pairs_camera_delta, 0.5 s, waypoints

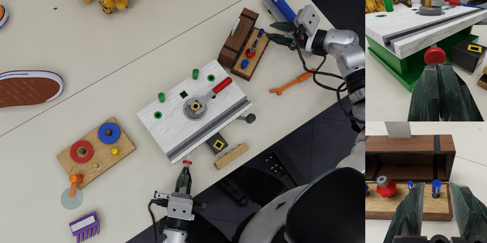R 232 -236 787, -83 -32 45, 46 -86 24, 27. L 8 113 709, 16 -93 34, 99 15 -4, 0. Camera 771, 1 -25 -97

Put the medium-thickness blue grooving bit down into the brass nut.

R: position x=-21 y=-6 z=+29 rotation rx=-0.2 ry=+0.8 rz=-0.1 grip=+1 | L: position x=+0 y=+0 z=+0
